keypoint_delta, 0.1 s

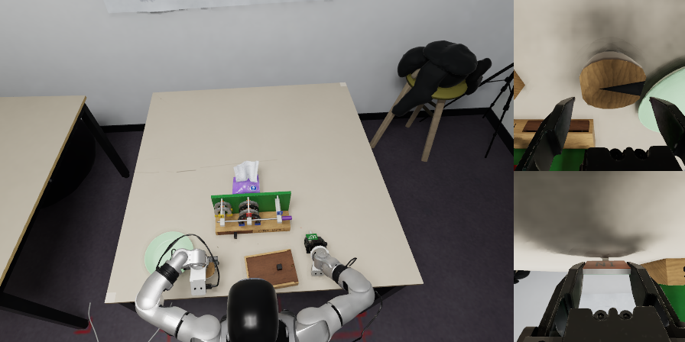R 210 1132 453, -6 64 76, -100 -1 -7, 44. L -202 1071 328, -2 98 19, -100 -1 -6, 81. Camera 1150, -1 82 57, 100 1 0

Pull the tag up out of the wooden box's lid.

R501502498496501498505503499 L500500500495501499504501500
